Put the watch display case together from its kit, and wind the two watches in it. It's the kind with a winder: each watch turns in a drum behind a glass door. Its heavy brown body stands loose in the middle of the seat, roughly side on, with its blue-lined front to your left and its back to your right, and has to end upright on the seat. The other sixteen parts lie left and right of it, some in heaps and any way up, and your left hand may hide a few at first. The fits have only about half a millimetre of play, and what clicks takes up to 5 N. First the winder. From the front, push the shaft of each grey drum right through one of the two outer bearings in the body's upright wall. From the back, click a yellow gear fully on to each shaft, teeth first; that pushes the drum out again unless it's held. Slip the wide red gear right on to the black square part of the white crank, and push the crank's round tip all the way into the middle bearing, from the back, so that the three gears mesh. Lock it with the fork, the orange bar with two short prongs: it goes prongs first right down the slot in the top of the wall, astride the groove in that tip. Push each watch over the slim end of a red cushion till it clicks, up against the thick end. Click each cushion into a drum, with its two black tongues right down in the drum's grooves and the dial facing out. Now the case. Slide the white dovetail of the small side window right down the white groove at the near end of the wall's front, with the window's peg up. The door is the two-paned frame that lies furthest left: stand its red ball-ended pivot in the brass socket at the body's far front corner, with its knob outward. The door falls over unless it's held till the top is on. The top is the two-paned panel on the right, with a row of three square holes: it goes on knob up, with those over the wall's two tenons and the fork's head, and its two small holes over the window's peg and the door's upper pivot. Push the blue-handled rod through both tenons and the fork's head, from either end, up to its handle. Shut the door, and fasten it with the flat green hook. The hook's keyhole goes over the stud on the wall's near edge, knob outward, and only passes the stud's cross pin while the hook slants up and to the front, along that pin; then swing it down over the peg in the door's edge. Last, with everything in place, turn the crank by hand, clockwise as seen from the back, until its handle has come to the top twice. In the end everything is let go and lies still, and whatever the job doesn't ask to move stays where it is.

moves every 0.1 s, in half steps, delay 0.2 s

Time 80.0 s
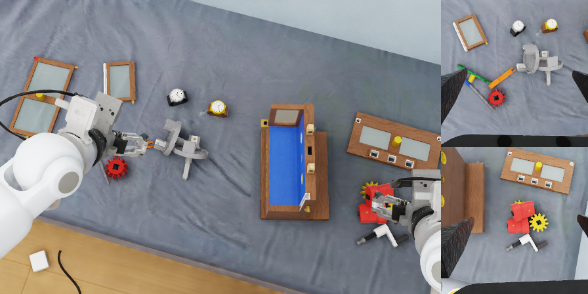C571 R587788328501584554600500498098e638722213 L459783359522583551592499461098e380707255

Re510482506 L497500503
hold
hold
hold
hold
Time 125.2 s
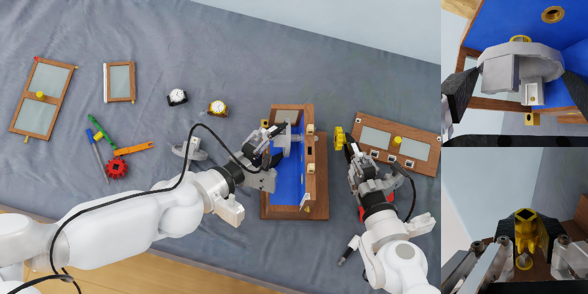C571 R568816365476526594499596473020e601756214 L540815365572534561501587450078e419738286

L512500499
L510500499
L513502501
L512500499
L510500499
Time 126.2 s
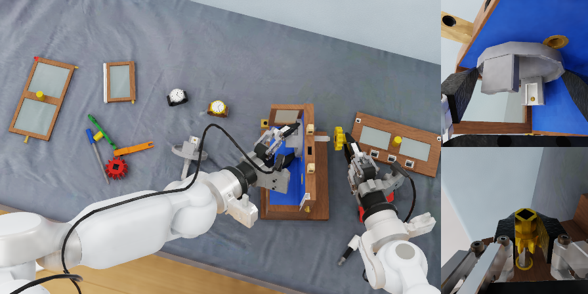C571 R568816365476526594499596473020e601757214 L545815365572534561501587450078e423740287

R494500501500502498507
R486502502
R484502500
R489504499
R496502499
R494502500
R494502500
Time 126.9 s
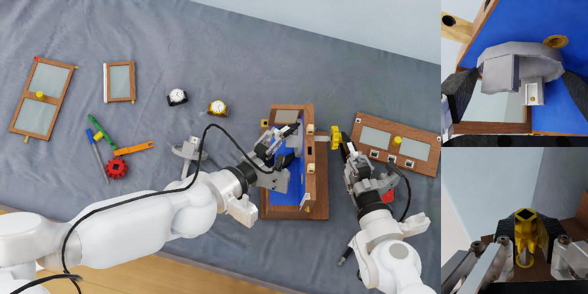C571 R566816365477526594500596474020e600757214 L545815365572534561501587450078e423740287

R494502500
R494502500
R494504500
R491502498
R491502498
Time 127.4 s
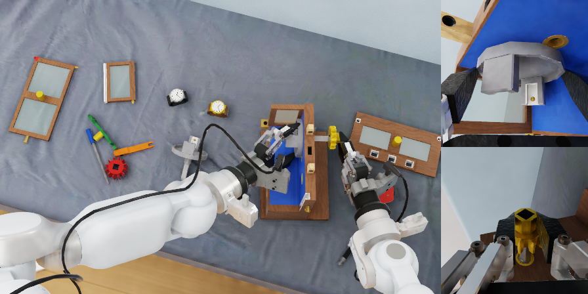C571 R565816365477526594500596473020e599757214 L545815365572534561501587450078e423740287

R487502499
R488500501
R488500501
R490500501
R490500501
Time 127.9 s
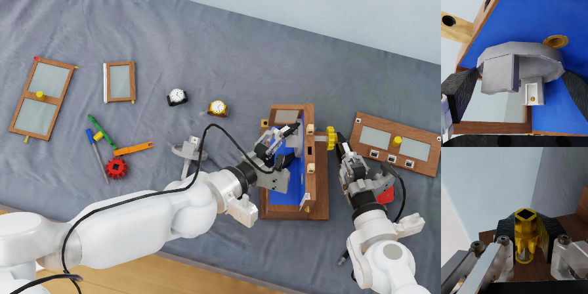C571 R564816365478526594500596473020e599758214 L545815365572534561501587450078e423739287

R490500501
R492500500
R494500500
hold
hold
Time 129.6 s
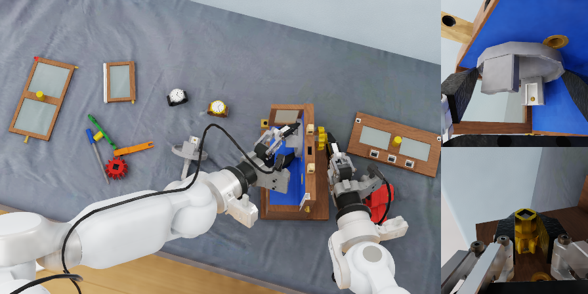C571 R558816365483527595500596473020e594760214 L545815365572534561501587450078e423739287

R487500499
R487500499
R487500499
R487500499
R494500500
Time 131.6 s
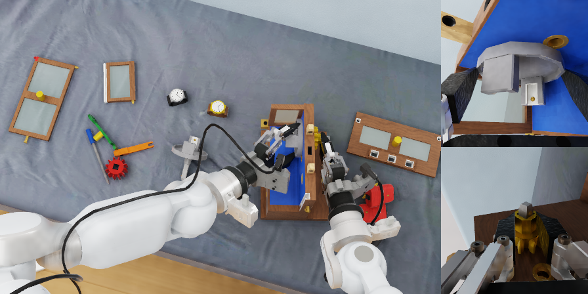C571 R555816365484527595500596473021e592760214 L545815365572534561501587450078e423739287

R513502501
R516498482 L482496488
R517492463 L469488477
R524494455499500496500 L462488471500502502500
R528494458498498492500 L464490472499506504500
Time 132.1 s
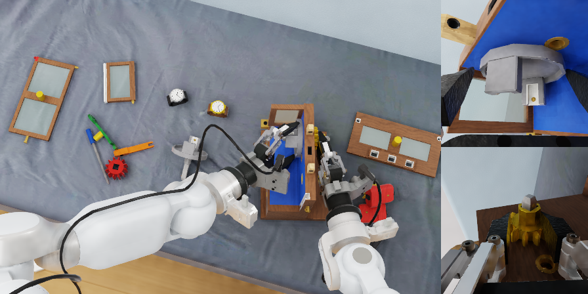C571 R554814363483526595500596473030e593760213 L543814364572533561501587451087e421739287

R534496473500494485500 L467496484499510511500
R535500485501490481500 L470500495500514515500
R541504490500486475500 L468498504501518520500
R548502492500482469500 L463502507502522524500
R551502491502480467500 L461500508503526526500
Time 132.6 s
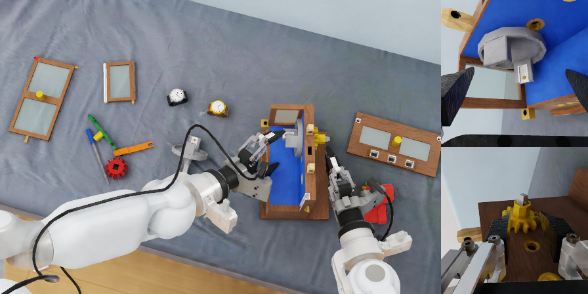C571 R558814356480528594512596474030e601756206 L535814359574541554489586450087e412732288

R551504489502480467500 L457502509501526529500
R550508487502482467540 L457500509501524529460
R550508487503482464540e541472498 L459500510503524526460
R549512483503480464540 L461502508501526527466
R551514483502480467523 L457504509501526529485
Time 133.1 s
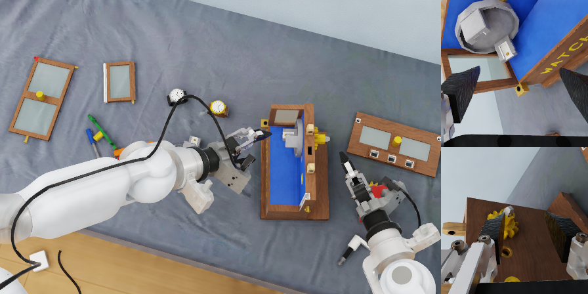C571 R567815353471534590543588480049e613749207 L526816360572559537458579456067e408721294

R553518480502480467511 L456502513503524528495
R551518481502482467500 L457504511503524528500e502478516
R550522479502482467500 L459504510501524529500
R548522478502480467500 L460502512501524527500
R549526475502480467500 L462500512501526527500
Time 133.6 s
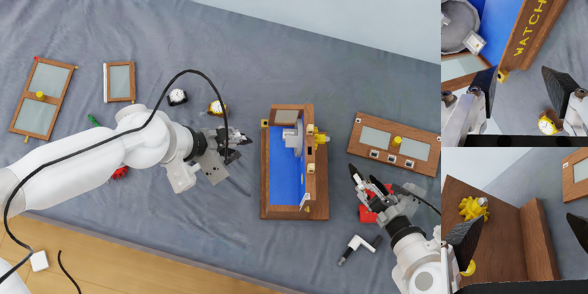C571 R575819347466541584569572493081e621742208 L515818360561576522430565470043e408713299

R549526475502482467500 L461504508501526529500
R549530473501482465500 L463502509501524527500
R546530472502480467500 L463504507501524527500
R546530470502480468500 L461506510501526529500
R546532470502482467500e513486493 L463504507501526529500
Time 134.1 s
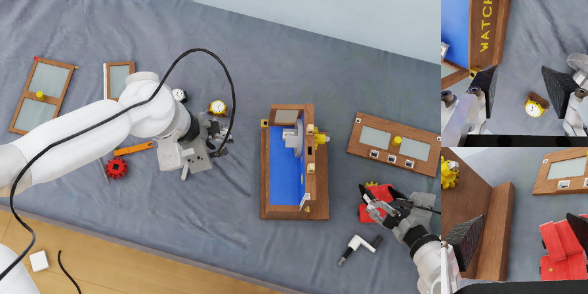C571 R584827340463551578588546511081e628736209 L503820362541591508410542491043e412708306

R541530473501486471500e509490494 L465504509501526527500
R536526479500490477500 L463504507501526527500
R528516487501494487500 L479502505500514516500
R523506494500496492500 L483502504501512512500
R521504495500496492500 L478506502500516516500e522474523
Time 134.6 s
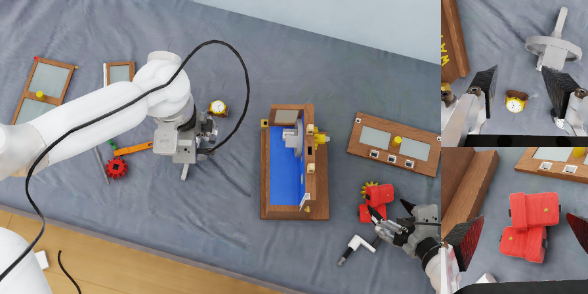C571 R590833333465558573593527523081e630733208 L494821364521598502403521510043e418704311

R521504495502498491500 L476504502500514516500e527468526
R516504498 L488498503500508508500
R514502498 L488500503500508508500
R512502499 L488504501501510510500
R512500499 L488502501501510510500
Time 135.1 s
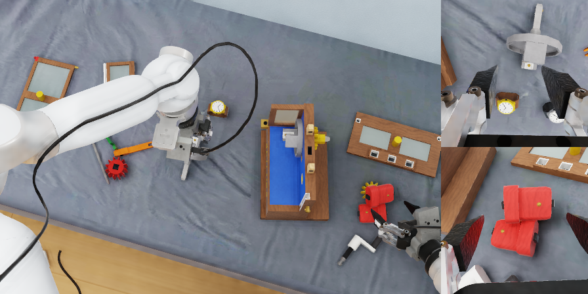C571 R591834333466559573594522526081e631733208 L489821364510599501403510520043e422700315

R512500499 L490502501500506506500e521472517
R512500499 L490502501500506506500e524466521
R511500501 L484500504501508510500
R507500502 L492500502500506506500
R504498501
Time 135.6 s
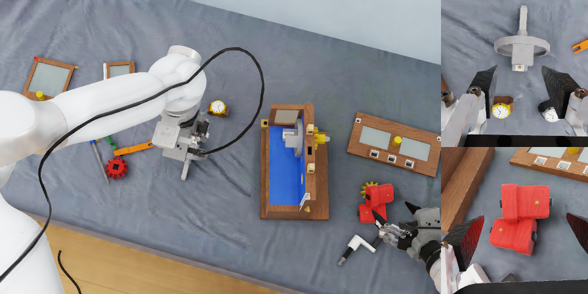C571 R592834332466559573594522526081e631733208 L487822364504600501404503526043e426696318

R502498501
hold
hold
hold
R493508512 L500516498
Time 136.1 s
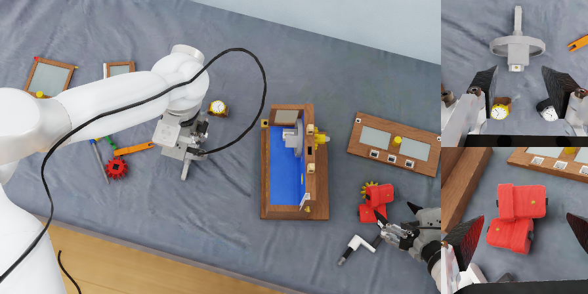C571 R593834332467559573594522525081e631733209 L486822364502600500404502528043e427696319

R487518524499500496500 L500532498500500502500
R483522529 L499542494
R481522530 L501542496e530504511
R486522524 L500534498e530496511
R487518522 L494526501
R490514517 L499520502
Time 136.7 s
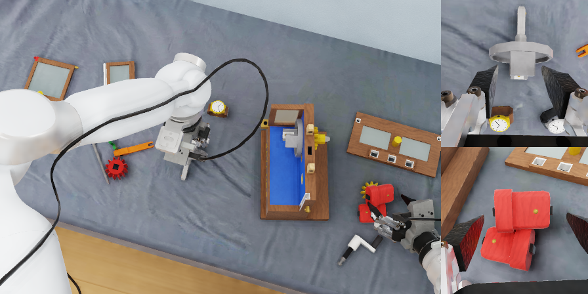C571 R590839339468560573595520525081e627737213 L487830364501600500404501528043e431698320

R489512513 L498522499
R491508506500498498460 L499514496500498502460e516498506
R494506501500498498460 L498506499500498502460e512492505
R498502500500500500460 L500500502500502500469
R498502500500500500460 L502500501500500500475
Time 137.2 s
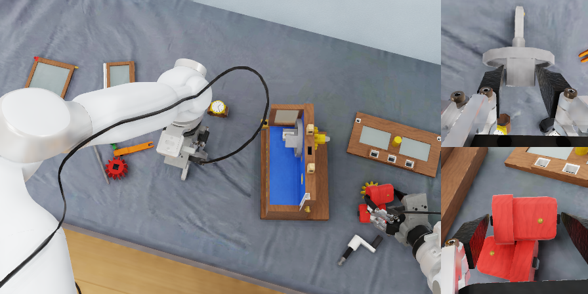C571 R589841341468560573595520525067e625739216 L486834364500600501404500527029e434699321

R498502500500500500460 L500500500500500500475
R498502500500500500460 L502500500500500500475
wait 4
R498490499 L500486500
R498478499 L500472500
R500464500 L500456502
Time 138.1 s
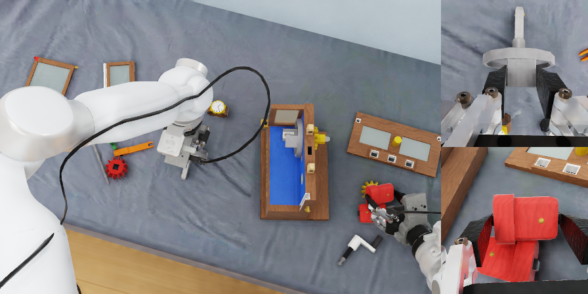C571 R589841341468560573595520525063e625739216 L486833364500600501404500528026e435697321

R502456501 L500448502
R503456503 L502450501e491450506
R500458502 L503456503e498450509
R502476501 L497474505
R502488501 L499492502
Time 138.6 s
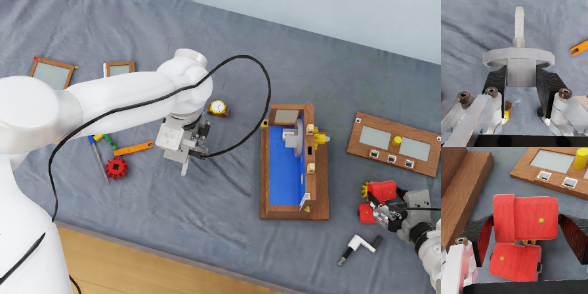C571 R588834341468561573595520525063e628736214 L486823364501600500404500527026e432691322

R502494501 L496500499
R502494501
R502496501
R502496501
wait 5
R502500500497494497490 L511498493498494500490
R506502500492490494490 L523494486494486501490
R513504503487484489490 L542488479490480501490
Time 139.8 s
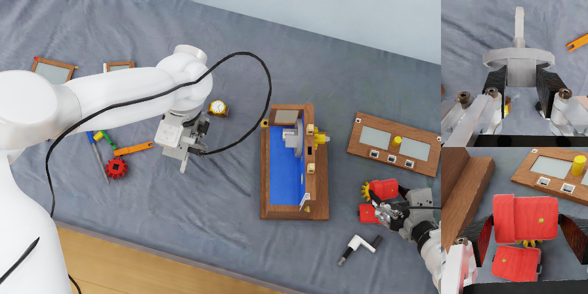C571 R588832341467561572594519526063e630734214 L486821364500600500403500526026e433688323

R517504504484480486490 L550484479488476501490
R522504505481478482490 L543486483488470501490e538498511
R522504507481476482490 L538490486486468502490e535500510
R525504508481476482490 L527492491486468503490
R525504510479476483490 L527492493486466503490
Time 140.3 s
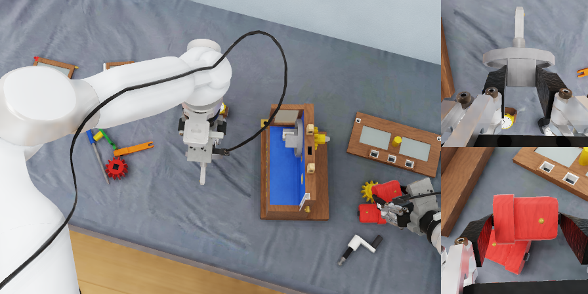C571 R592834340464575555590514541063e632730222 L496818357500599488400500501026e439688324

R529506509479476483490 L526494489484466502490
R536508512481476480490 L526494489484466502490
R542514510479476481490 L523496492486466503490
R544514510479476483490 L524496490486468503490
R546512511482478484490 L522496490484466502490
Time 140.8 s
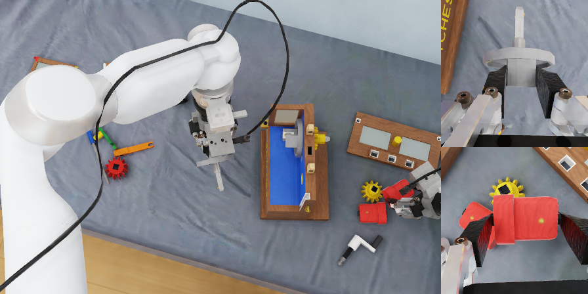C571 R599837339467589531581510558063e632725237 L501816354503597475404495471026e445691325

R546514511483482484490 L521498493484466502490
R535512510488486486490 L517498494484466502490
R527512508491488490490 L520498491484466502490
R519522503492492494490 L519498493486466502490
R514532505495496497490 L519498493486466502490
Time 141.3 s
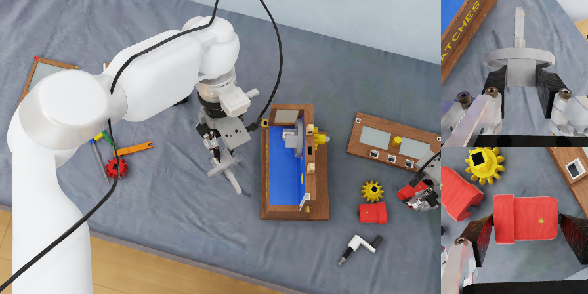C571 R607840340473595515573510568063e627722250 L506814352509593464416488447026e447695325

R507532502 L516498492484466502490
R504530499 L516498492484466502490
R501524496 L518498491484466502490
R501520496 L516498492484466502490
R502512500 L515498492484466504490
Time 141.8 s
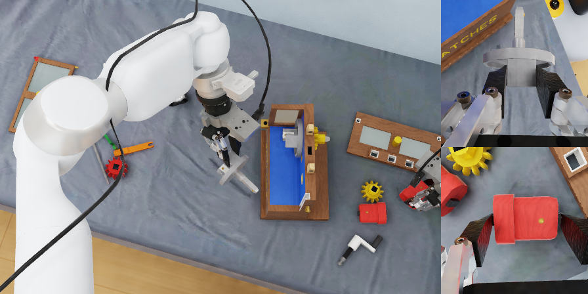C571 R609846341474596512571510570063e622723256 L510813349520587456437477426026e448699324

R501506498 L513498493484466504490
L513498493484466502490
L511498493484464502490
R501504498 L511498493484464502490
R503504497 L513498493484466502490e483502496
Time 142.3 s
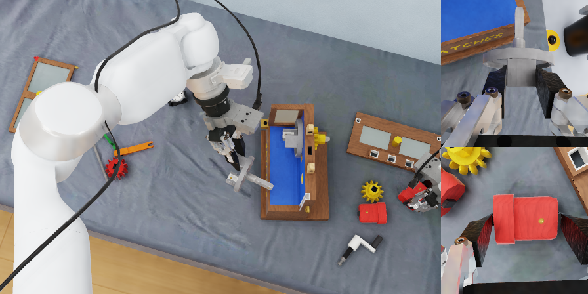C571 R609847341474596512571510570063e621724257 L514812347532581452463464415026e446702323

L512498491484468502490e484502496
L508500492486470503490
L509500494488476501490
L508500490490480501490
L515500494494484500490
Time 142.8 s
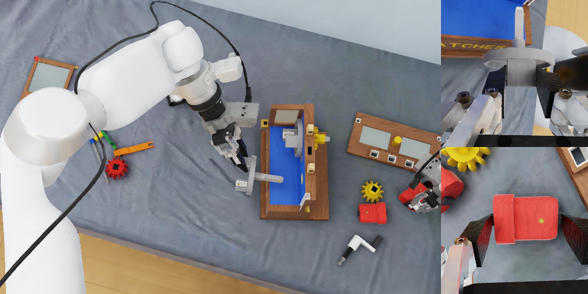C571 R609848341475596512571510570063e621724257 L517810346545576453489452413026e441703321

L517500496496490499490
L516500496
L516500496
L516500498
L520500497
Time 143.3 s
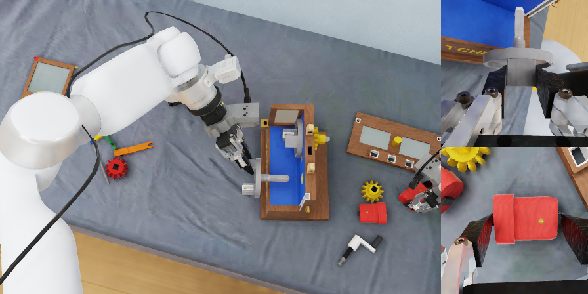C571 R609848341475596511571510570063e621724257 L520810345549574454498448415026e439705320

Re503492505 L520502499
Re503490505 L516502500
R504498501 L510502499
L506502499
L504502499
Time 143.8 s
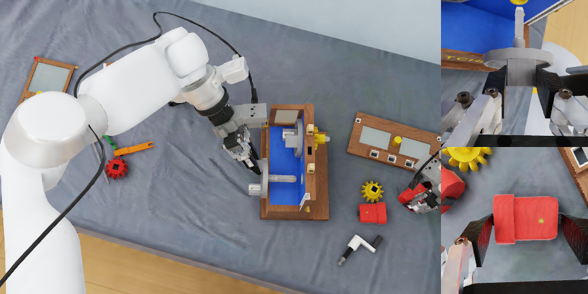C571 R609848341474596511571511570063e621724258 L523810345549574454498448415026e441705321

hold
hold
hold
hold
hold
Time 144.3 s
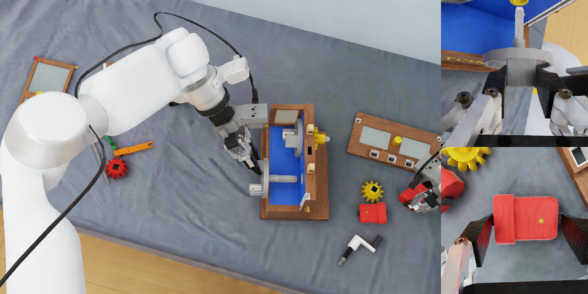C571 R609848341475596511571510570063e621723258 L524810345549574454498448415026e441705321

hold
R500500500500500500514 L502500501498500500490
R500500500500500500509 L505498503
R500500500500500500507 L507500502
L506500500
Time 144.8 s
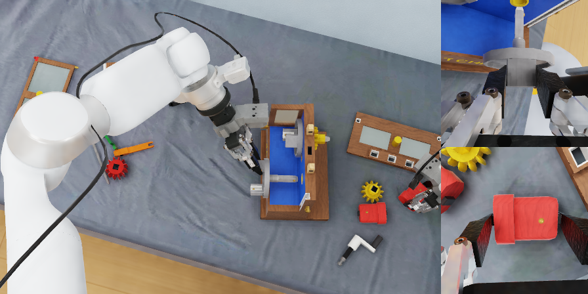C571 R609848341475596511571510570067e622723257 L524810345549573453498447415026e442706321

R506482499 L506500499
R509462496 L504500499
R513450495501498498500 L504500499
R511450495 L506500499
R505464497503490495500 L506500500
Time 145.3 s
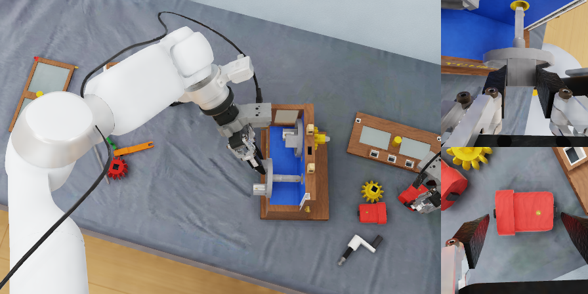C571 R611843340475596511571510570071e624721256 L526810345549573453498447415026e443706321

R503478497504484493500 L506498500
R495490495505476488500 L506498500e510490506
R495496497508472483500 L506498499e510490506
R491498496508468483500 L511500501
R490498494508466483500 L521500501
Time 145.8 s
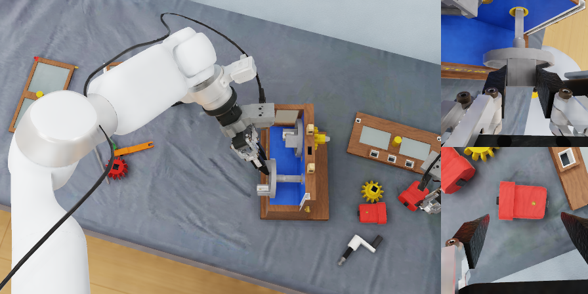C571 R612837340482598513560500580071e630715252 L527810345549573453498447415026e445706321

R493496496510466481500 L529500499
R491496496510466481500 L529498501
R488498495508466482500 L529498501
R490498494508466482500 L529500499
R490498494508464483500 L527500499
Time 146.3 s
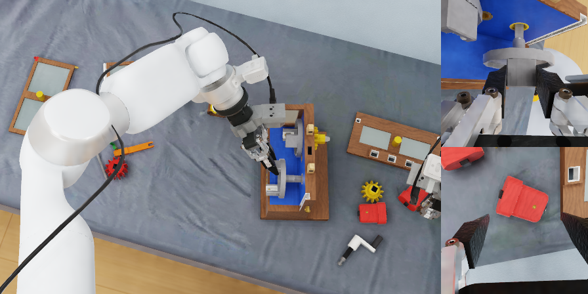C571 R611836339495598517532485594071e632712252 L534810345549573453498447415026e449706322

R490498494508466483500 L527500499
R490498494510466481500 L525500500
R486496493510466481500 L520500499
R483496490508466482500 L515500500
R485496491508466482500 L510500499
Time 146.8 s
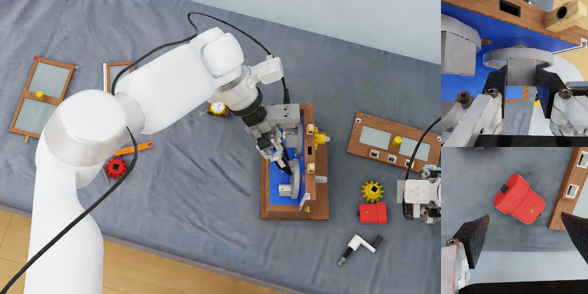C571 R609836338504597525502475597071e634709252 L539810345549573453498447415026e453707322

R483496492508466482500 L506500500
R483498490508466482500
R483496490508466483467e504498493
R483496490508466483467e506498490
R482498486508468482476
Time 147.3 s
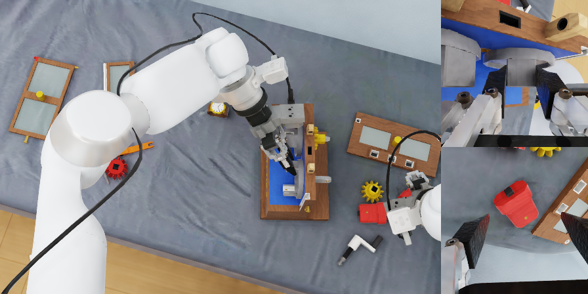C571 R606834337511593535468470590067e635706252 L541810345549573453498447415026e455707322

R478500485508466482493 Le505490505
R478496487510466481500 Le505490505
R479496489510466481500
R478496485508466483500
R478496487508466482500
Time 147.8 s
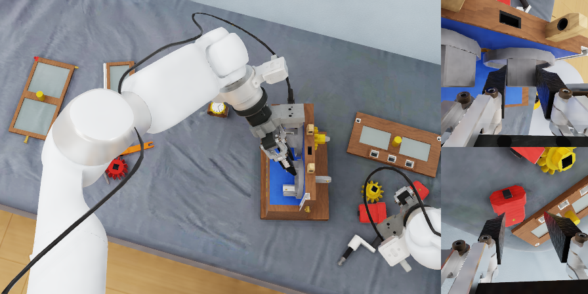C571 R602833335515587547438471573039e636704251 L541810345549573453498447415026e456706323

R478494487508468482500
R476496486508466482500e501502498
R474496486508466482500e500504494
R477500481508468482500
R477498481508468482500
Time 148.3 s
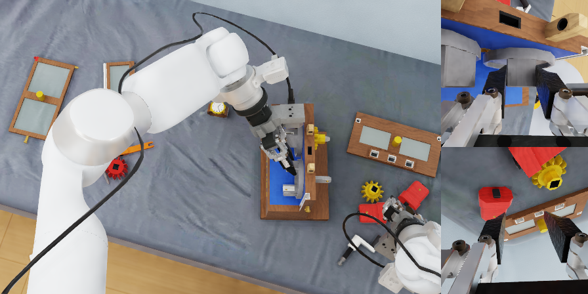C571 R596831333512580559413480545039e636702253 L541810345549573453498447415026e456706323

R475496482508468482500
R474494488506470484500
R478498487505474486500e502506493
R483496492505480488500e503510487
R489500488504486491500
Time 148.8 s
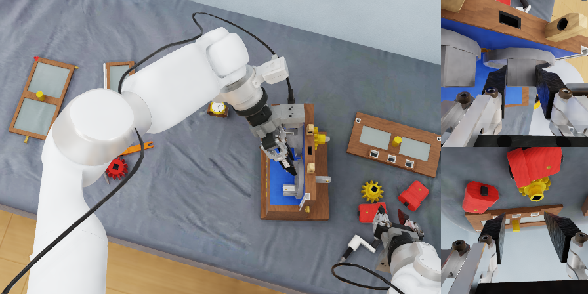C571 R591830330507574567402491520039e635702253 L541810345549573453498447415026e456706323

R487498491504484491500
R487500491504486491500
R488498495502488493500
R487498497502488493500e504506491
R494498500501492496500e505508488 Le505488505
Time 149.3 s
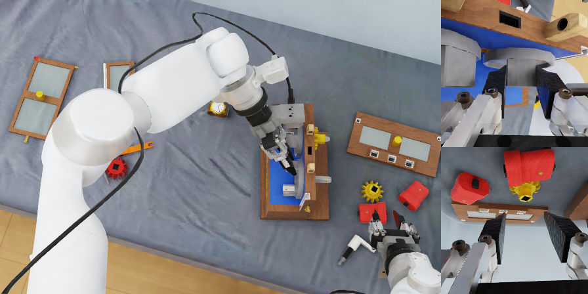C571 R588829328503571570400499506039e636702252 L541810345549573453498447415026e456706323

Le505488505
hold
hold
hold
hold
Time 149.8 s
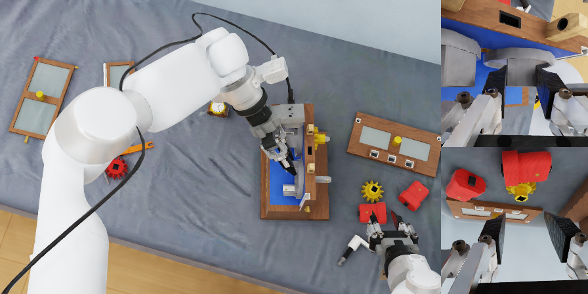C571 R587829328502571571400501501039e636703251 L541810345549573453498447415026e456705323

hold
hold
R500504506500508500500
R499510511500516500500
R493516520502522501500
R490520525502528501500
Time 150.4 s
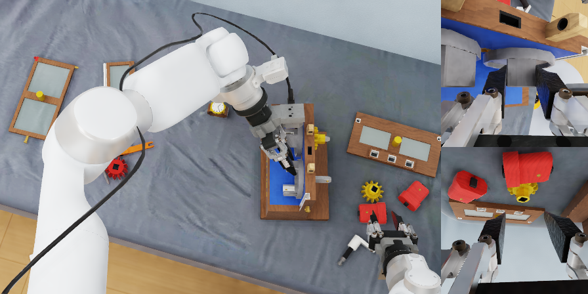C571 R587829328505571570400501506039e635705252 L541810345549573453498447415026e456705323

R490522525500532500500e466560511
R487522528500532502500e463564507
R488524526500532502500
R490524525502532501500
R488520526502528501500
